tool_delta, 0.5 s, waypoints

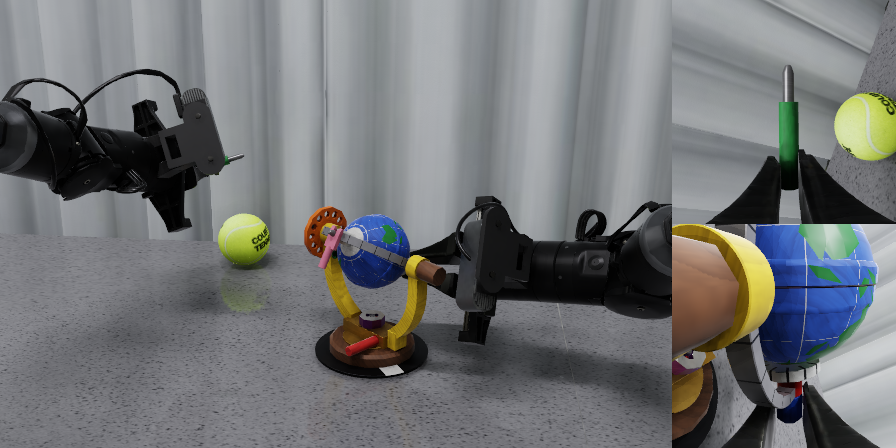R 85 310 776, -79 21 58, 16 -84 52, 13. L -164 241 917, 34 28 90, 29 88 -38, 9. Camera 391, 0 32 95, 100 0 0

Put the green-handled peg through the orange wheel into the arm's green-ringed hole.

R500500500500500500496 L561494512508544531491
